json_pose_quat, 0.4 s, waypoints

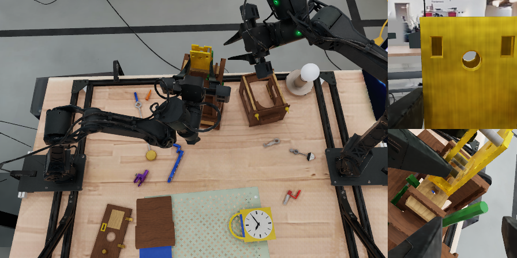R 227 -78 360, 10 82 -56, 83 24 51, 34. L 203 3 336, 97 -20 13, -20 -98 0, 52. Camera -287 1 1009, 41 3 -91, -1 -100 -4
{"right": {"position": [0.227, -0.078, 0.360], "rotation": [0.181, -0.439, -0.766, -0.434], "gripper": 0.034}, "left": {"position": [0.203, 0.003, 0.336], "rotation": [0.076, 0.657, -0.065, 0.747], "gripper": 0.052}}

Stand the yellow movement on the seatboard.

{"left": {"position": [0.203, 0.003, 0.327], "rotation": [0.074, 0.659, -0.066, 0.746], "gripper": 0.011}}
